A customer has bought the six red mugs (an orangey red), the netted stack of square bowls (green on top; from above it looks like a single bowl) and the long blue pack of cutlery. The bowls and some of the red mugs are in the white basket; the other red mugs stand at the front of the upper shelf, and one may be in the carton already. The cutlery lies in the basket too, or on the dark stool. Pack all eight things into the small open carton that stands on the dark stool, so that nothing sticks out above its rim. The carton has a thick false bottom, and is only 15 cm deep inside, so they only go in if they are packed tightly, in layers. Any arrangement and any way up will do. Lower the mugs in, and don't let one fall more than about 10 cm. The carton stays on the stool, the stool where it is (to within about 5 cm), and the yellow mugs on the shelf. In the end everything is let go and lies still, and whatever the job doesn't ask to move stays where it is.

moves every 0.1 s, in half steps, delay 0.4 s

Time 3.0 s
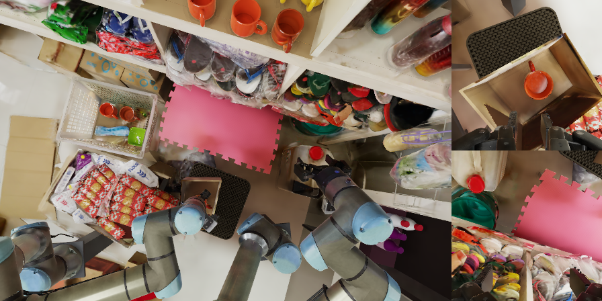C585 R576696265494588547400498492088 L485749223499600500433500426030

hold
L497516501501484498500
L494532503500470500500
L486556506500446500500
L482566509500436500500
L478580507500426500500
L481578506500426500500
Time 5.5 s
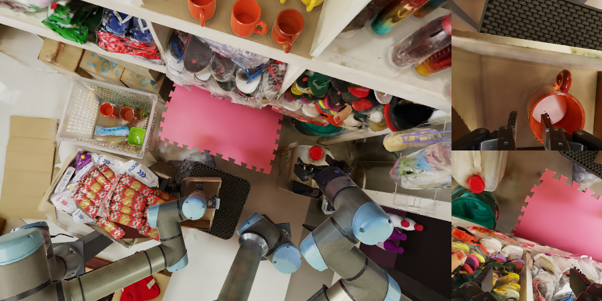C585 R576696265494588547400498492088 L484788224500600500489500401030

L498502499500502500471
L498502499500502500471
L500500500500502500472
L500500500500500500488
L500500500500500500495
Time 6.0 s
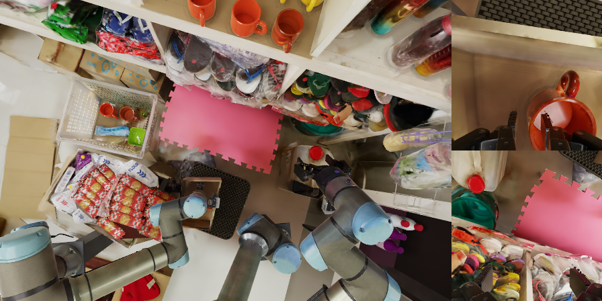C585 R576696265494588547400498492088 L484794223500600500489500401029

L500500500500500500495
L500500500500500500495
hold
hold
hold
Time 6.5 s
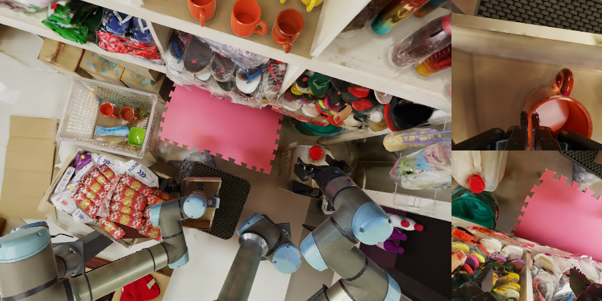C585 R576696265494588547400498492088 L483795223500600500489500401006

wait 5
L495490493
L490480486501502498495
L474480468501504498495
L468486458500506496495
L464496452499506497495
L469496457499506497495
L476506467
L483512477
L494510490
L497502496
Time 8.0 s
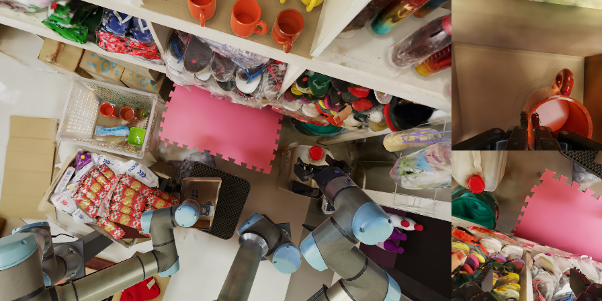C585 R576696265494588547400498492088 L478792217501600500486500401006

L502496501
L502496501
L502496501
hold
hold
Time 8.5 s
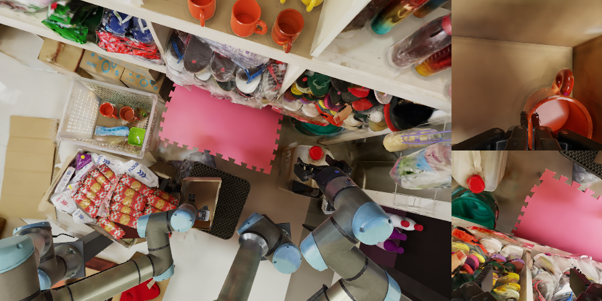C585 R576696265494588547400498492088 L474794212501600500484500401006

L500498500500502500514
L500500500500502500509
L500500500500500500509
hold
hold
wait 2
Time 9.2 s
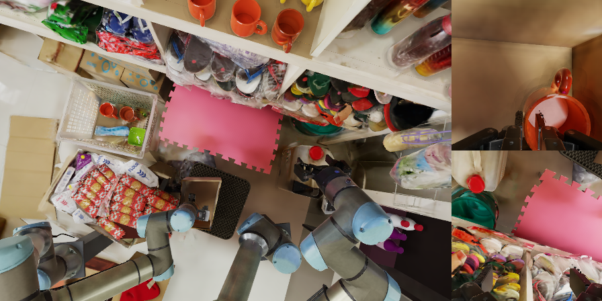C585 R576696265494588547400498492088 L474794212501600500483500401016

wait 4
L501480498
L501460498
L501432498
L501422498
L501396498
L502378496
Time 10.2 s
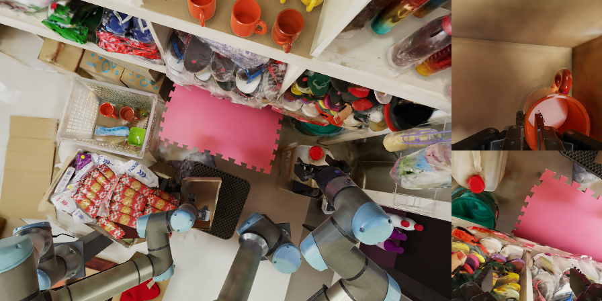C585 R576696265494588547400498492088 L474792212501600500484500401015

L502366496
L502370496
L499394497
L499414497
L499456497
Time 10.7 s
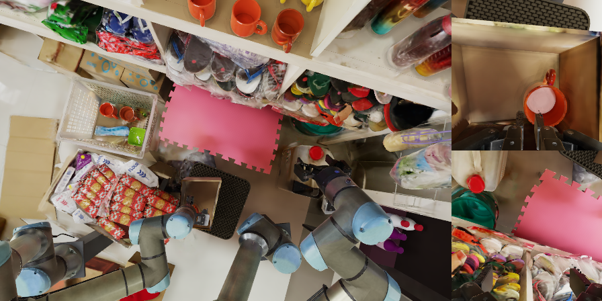C585 R576696265494588547400498492088 L475771212501600500484500401015

L501478498
hold
hold
L487494516500512500500
L475488534500524500500
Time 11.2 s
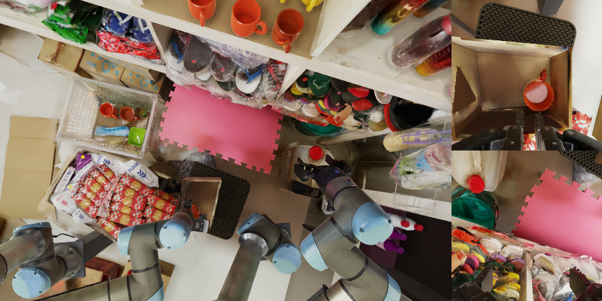C585 R576696265494588547400498492088 L475752211501600500484500401015

L454478566500544500500
L441476582500554500500
L427468602500568500500
L424466607502572501500
L420462614502576501505
L420462614502576501505
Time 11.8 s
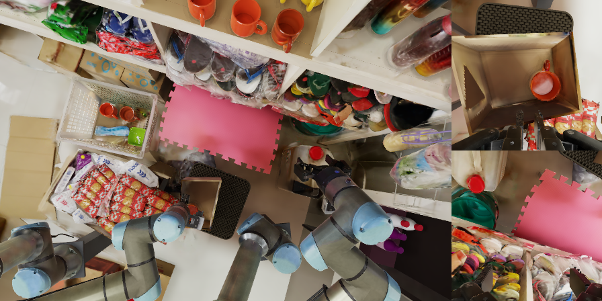C585 R576696265494588547400498492088 L470750219501600499467500406015

L419462616500576500507
L420464614500576500500
L420464614500574500500
L420466614500576500500
L421468612500576500500
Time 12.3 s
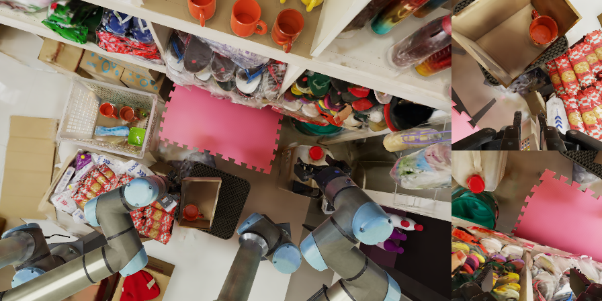C585 R576696265494588547400498492088 L452742243500600500421500439020

L424470611500576500500
L428482603500574500505
L434490596500576500505
L435516590499564502505
L435532595501552503500
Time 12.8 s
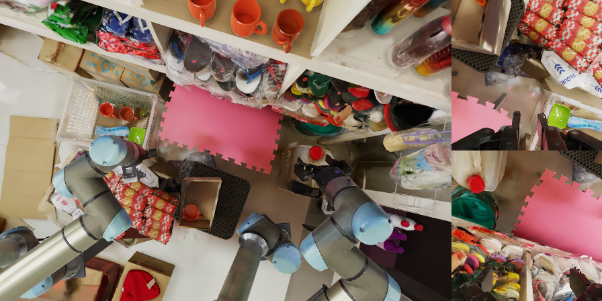C585 R576696265494588547400498492088 L435734269501600500400501494022

L442568580500536500500
L453588568500532500500
L468592544500522500500
L475576534499518502500
L486542518500508500500
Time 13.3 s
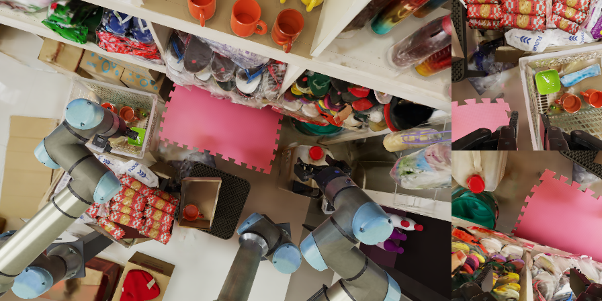C585 R576696265494588547400498492088 L420735291500600500409500542027

L492520507
L498504499
hold
hold
hold
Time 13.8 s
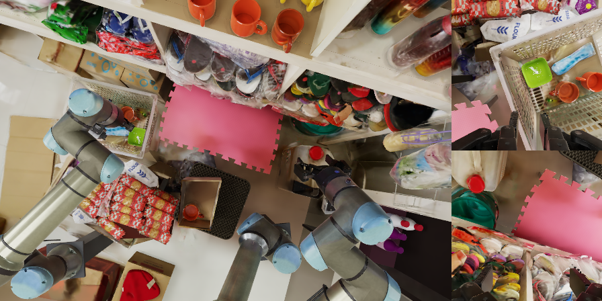C585 R576696265494588547400498492088 L414750300500600500417500555027

L481506515
L464512531500502500500
L434522558
L419528573
L396536590500504500500
L391540597
L394562596
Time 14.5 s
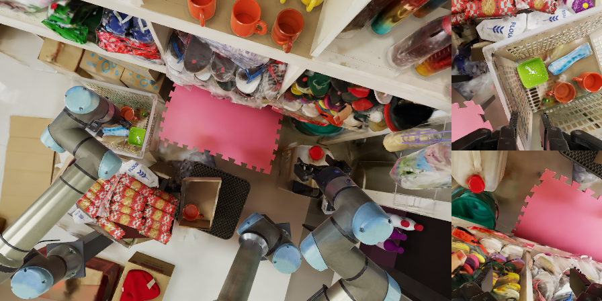C585 R576696265494588547400498492088 L409752303500600500417500556027

L402582589500504500500
L426618565
L446636546
L475656521
L488660510
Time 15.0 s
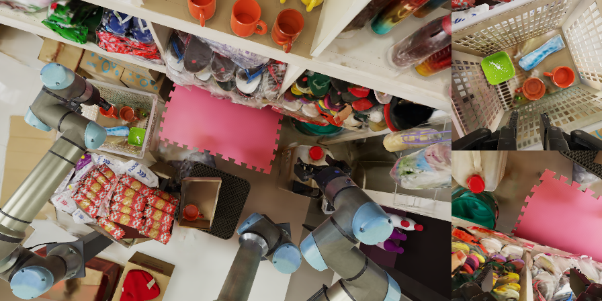C585 R576696265494588547400498492088 L387761322500600500418500557027

L498662499
L498660499
L499646497
L501630498
L499604497
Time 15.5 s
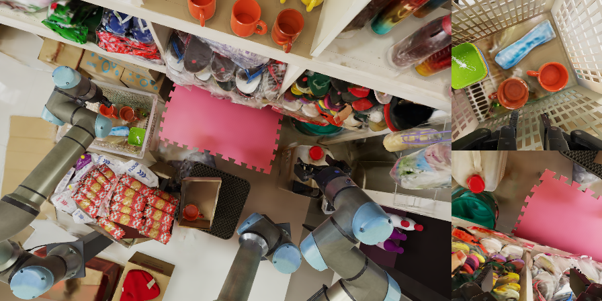C585 R576696265494588547400498492088 L378792331501600500419500559027

L501590498
L499552497
L499526497
hold
hold
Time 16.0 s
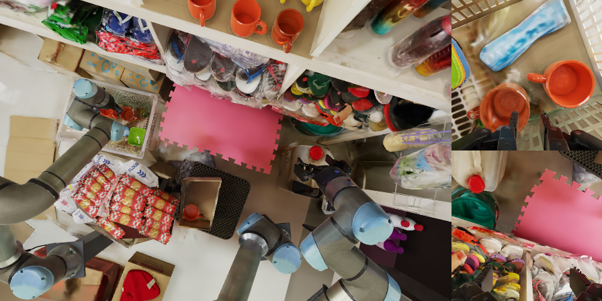C585 R576696265494588547400498492088 L378820331500600500419500559027

hold
L502518501
L504536502
L504548502
L504548502
L502530501
L502514501
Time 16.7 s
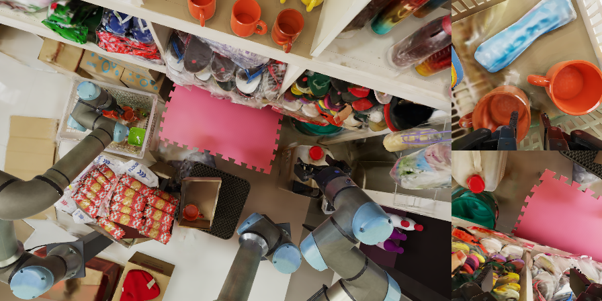C585 R576696265494588547400498492088 L378827330500600500419500559027

L502500501500500500473
L502500501500500500473
L501498503500500500475
L500500500499500502490
L500500500499500502490
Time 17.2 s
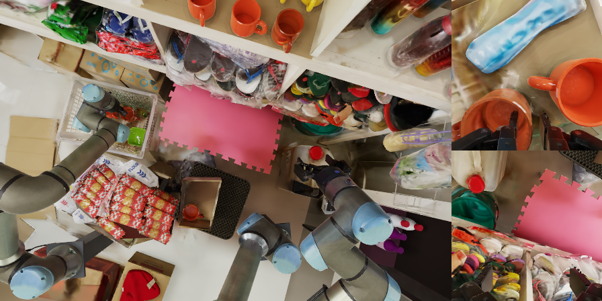C585 R576696265494588547400498492088 L378834330500600500419500559027

L500502500499498502490
hold
hold
hold
hold
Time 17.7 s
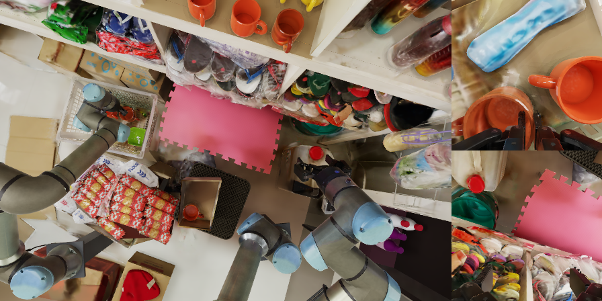C585 R576696265494588547400498492088 L378833331500600500419500559011

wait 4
R487484511502498501500 L501480498
R472466524504496500500 L502458496
R447436545508494502491 L504422497
R436422554511492501491 L504402500
R421402569512490502484 L503372499
R415394573512488502492 L501354498
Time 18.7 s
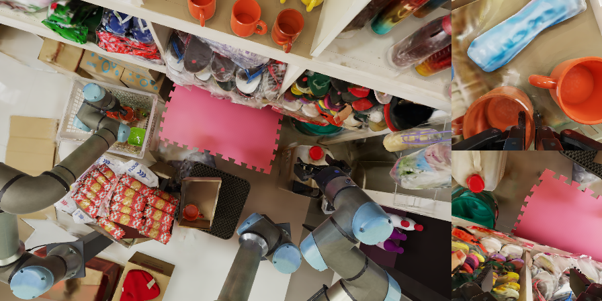C585 R575694266494588548400498491088 L378832330500600499419500558010

R407388578512488502485 L501336498
R407388578512488502492 L501334498
R407390578514490503485 L501332498
R409390579514490503492 L502332496
R407390578514488503485 L505332494
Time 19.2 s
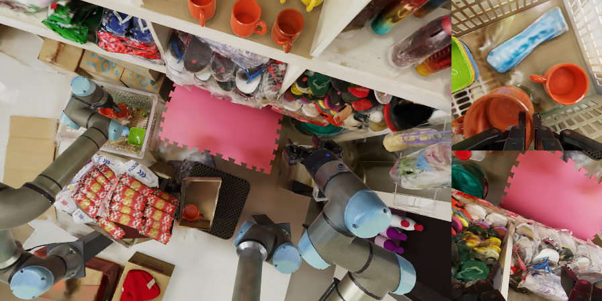C585 R561677278490584554401498485071 L378812329499600499419500558010

R407388578512488502492 L508334489
R407388578512488502486 L533352463503510499491
R407390578512490502493 L559370438501518498491
R414392583514488503484 L590414409501528498491
R418394588514486503490 L603446398498530499491
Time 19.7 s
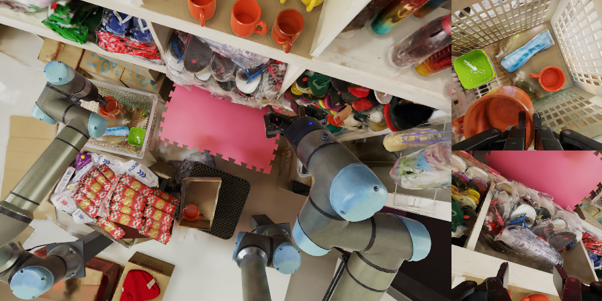C585 R538649297483576562403498475051 L379773328499600499419500558010

R451414603512490502489 L612474389500532500491
R475432613506494501500 L615478388500532500491
R504462604 L613482387501532498491
R514476586502498501500 L615482388501532498491
R513496548 L612482389499532497491
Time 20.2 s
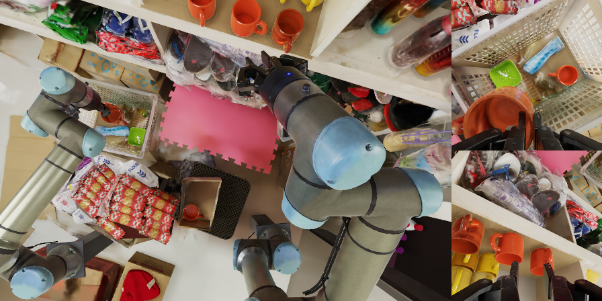C585 R519624316475569568406500466031 L395752312500600499429501571010

R507498522 L615482388498532499491
L613482387498532499491
L613482387500532500491
L613482387500532500491
L613482387500532500491
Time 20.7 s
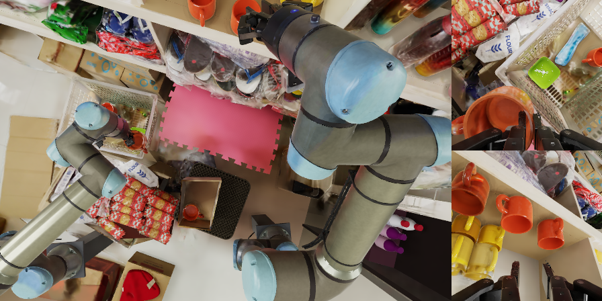C585 R519617334473567570407500464029 L421749287500600498449501586010

L612482389500532500491
L614480390499534497491
L614482390499534497491
L615490388498534499491
L615498388500530500490
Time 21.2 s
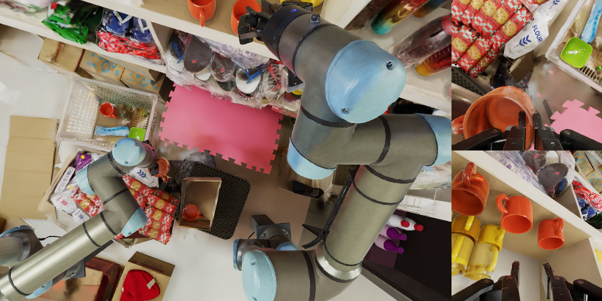C585 R519617334473567570407500464029 L444746264499600498469502595010

L615504388500528500490
L606516395500524500490
L597522404500522500490
L577522425500518500490
L563516440498514499490
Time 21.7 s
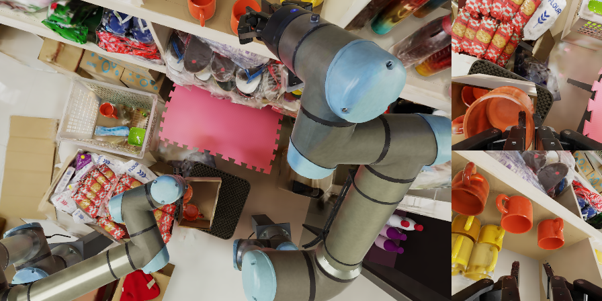C585 R519617334473567570407500464029 L472744237499600497496503600010

L534508470498506499490
L515502485
hold
hold
hold
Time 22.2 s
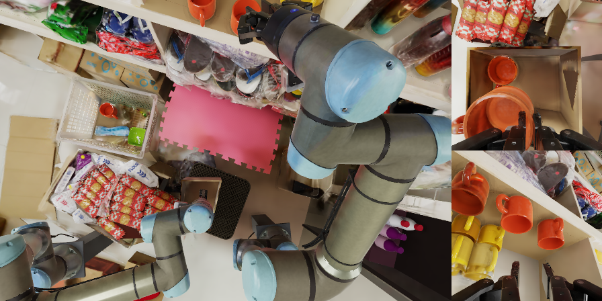C585 R519617334473567570407500464029 L490749219498600497511503599010

R496520507492496498500 L494512515499494502490
R494540512483494493500 L488526528501488503490
R490572524472490488500 L489548530501488503490
R485586528467488485500 L493558519499494502490
R482590538476490490500 L498570508
R479584541487494495500 L501576503
R481570537 L504586500
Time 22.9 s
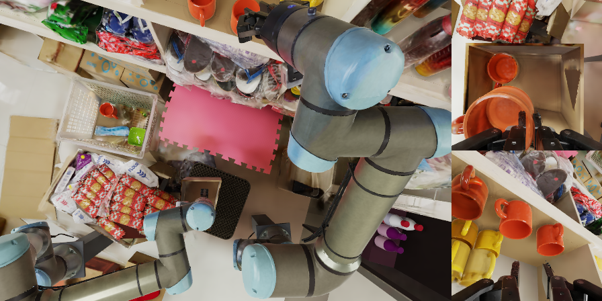C585 R519621336473572565408500462029 L490751221498600497507504600010

R482552531 L504590500
R490526515 L503580499
R495510504 L501566498
L500556500
R499496497 L500558500
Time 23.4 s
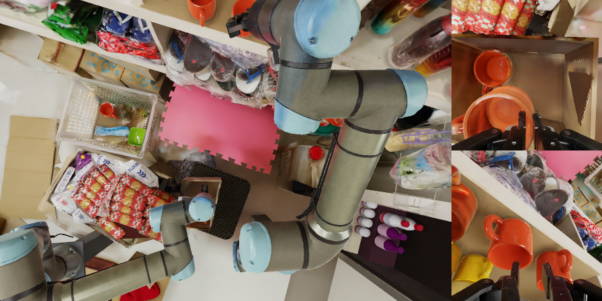C585 R515640345474581553410500457029 L490767222498600496505504600010

R497496496 L499566502
R499496497 L499572502
L499562493502504501490
L500546482502510501490
L499532479500512500490
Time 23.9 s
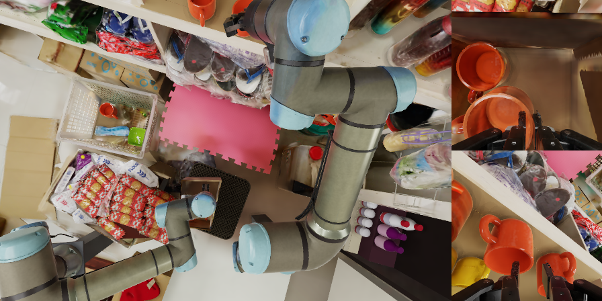C585 R514642346474581553410500457029 L490781222498600496505504600010

L499530484499510502490
L500520491
L500512496
hold
hold
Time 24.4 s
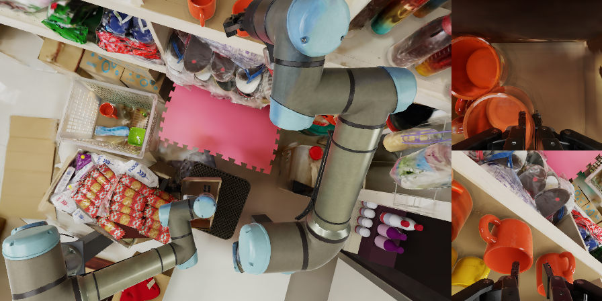C585 R514642346474581553410500457029 L491792220497600497510504599010

L500502500500500500514
L500502500500500500509
L500502500500500500509
hold
hold
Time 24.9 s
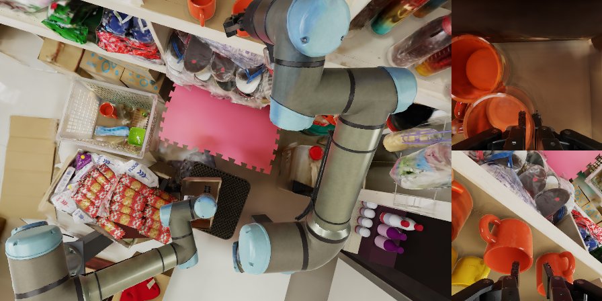C585 R514642346474581553410500457029 L490794219497600496512504599010

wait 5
L500480500
L500458500
L503428499
L504414500
L505390498
L503372499
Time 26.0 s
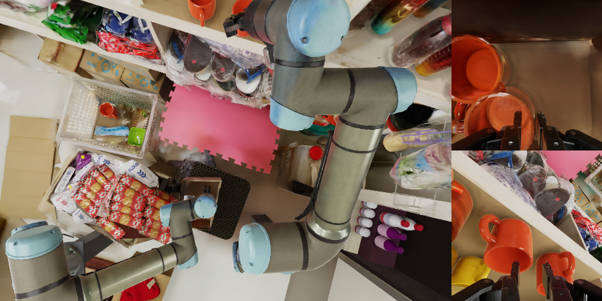C585 R514642346474581553410500457029 L490793219496600496512504599019

L504362497
L503366499
L505390498
L503408499
L503450499
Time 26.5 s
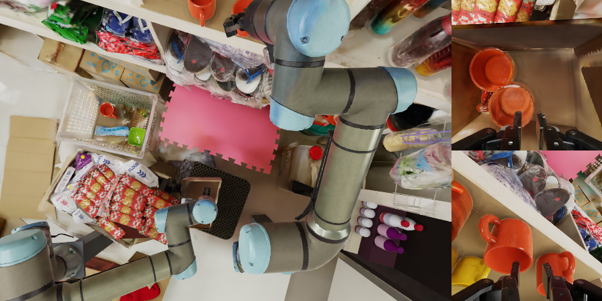C585 R514642346474581553410500457029 L490772219496600496512504599019

L502472501
L502494501
L502494501
L502494501
L502494501
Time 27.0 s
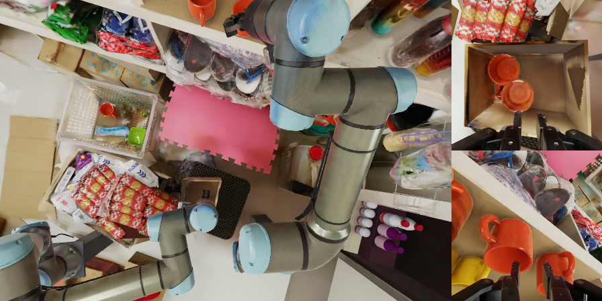C585 R514642346474581553410500457029 L491753218496600496512504599019

L500496500
hold
hold
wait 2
R494514511
R490528520
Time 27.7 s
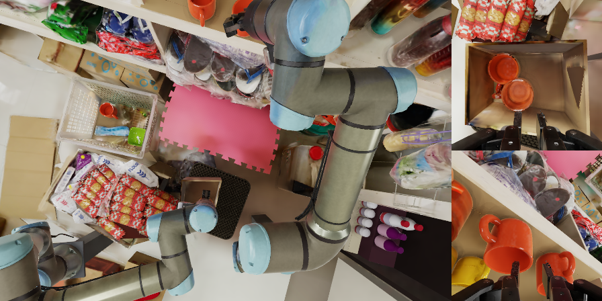C585 R514642346474581553410500457029 L491752219497600496512504599019

R485540528
R487546529
R487546529
R488544528
R492530520
R496516512
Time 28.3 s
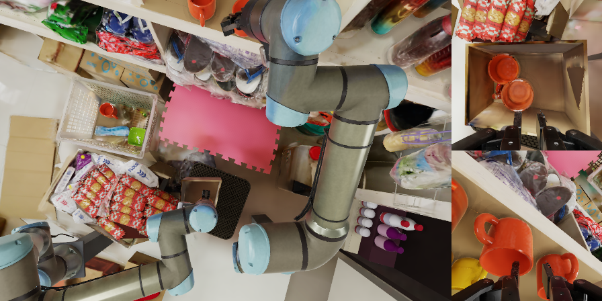C585 R513646349474581553410500457029 L491752219497600496512504599019

R498508504500502500471
R499506502500502500471
R499506502500500500473
R500500500500500500487
R499500502500500500487
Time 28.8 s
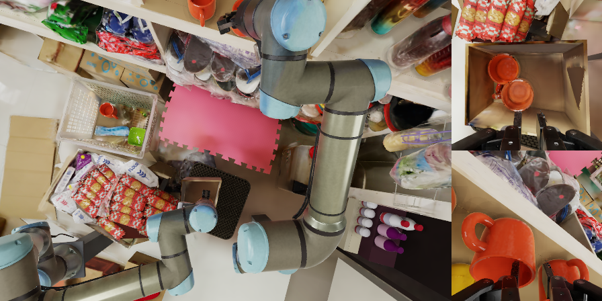C585 R511651353474581553410500457028 L491752219497600496512504599019

R499502502500500500487
hold
R499504502
hold
hold
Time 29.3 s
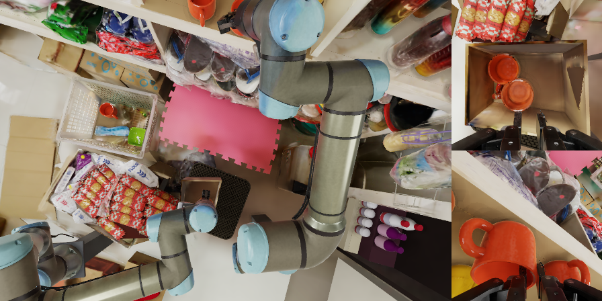C585 R511652353475581553410500457013 L491752219497600496512504599019

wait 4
R497482489 L483500516500494500500
R495466479 L468502531500488500500
R485466447 L437504560500478500500
R476482420 L421506574501472498500
R466492383 L396508595503464499500
R461486367 L388508602503458499500
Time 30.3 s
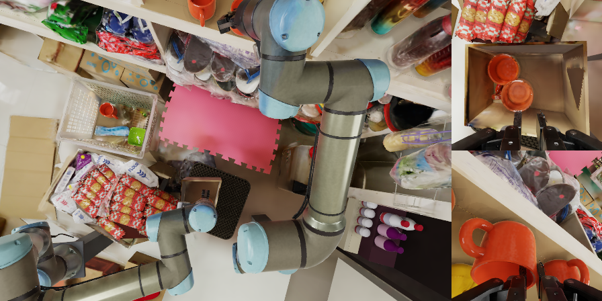C585 R511650352475581553410500457013 L489752220497600496510504599019

R460494357 L380510609502456501500
R460498355 L380510609500456500500
R465526360500508500490 L380510609500458500500
R467546363501514498490 L380510609500456500500
R474582376501524498490 L380510609502456501500
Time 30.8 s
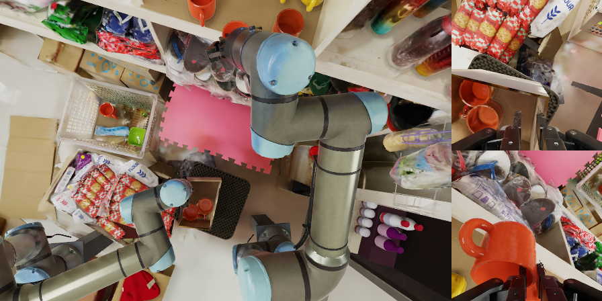C585 R504647331475581553410500457013 L469754238498600497485503599019

R481598386501530498490 L380510609502456501500
R487616396501534498490 L380508609502458501505
R487618400503534499490 L378510608501458498505
R487620403504532497490 L380510609503458499506
R487620403503532499490 L380514609502456501500
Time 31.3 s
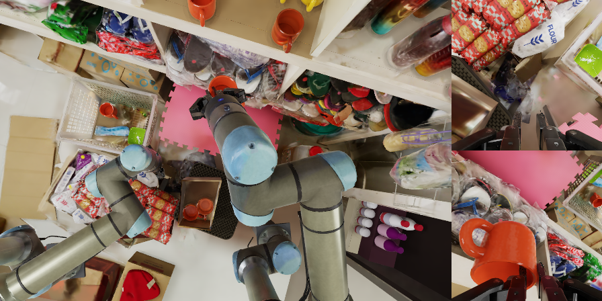C585 R497658302481581555406501466013 L442756263499600497452502588019

R489620404501532498490 L381514607501456503500
R490620402501532498490 L380512609500456500500
R489620404501532498490 L380512609500458500500
R489620404503532499490 L381512612500456500500
R488624406503530499490 L382514610502456501500
